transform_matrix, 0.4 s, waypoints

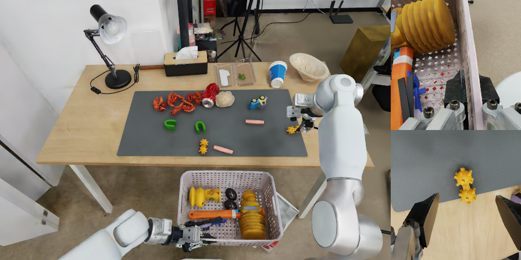R 613 -368 121, 40 -1 -91, 91 -8 40, 60. L 214 -29 -18, 4 -82 -57, -99 3 -10, 4. Camera -3 -14 863, 62 5 -78, 2 -100 -5
right matrix: 0.076 0.912 0.404 0.613 0.997 -0.078 -0.012 -0.368 0.021 0.403 -0.915 0.121; gripper: 0.060
left matrix: -0.097 -0.995 0.035 0.214 -0.572 0.027 -0.820 -0.029 0.814 -0.100 -0.572 -0.018; gripper: 0.004

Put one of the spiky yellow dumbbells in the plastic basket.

right matrix: 0.065 0.910 0.410 0.627 0.998 -0.055 -0.035 -0.374 -0.010 0.412 -0.911 0.120; gripper: 0.061
left matrix: -0.098 -0.995 0.036 0.214 -0.571 0.027 -0.820 -0.029 0.815 -0.101 -0.571 -0.018; gripper: 0.000
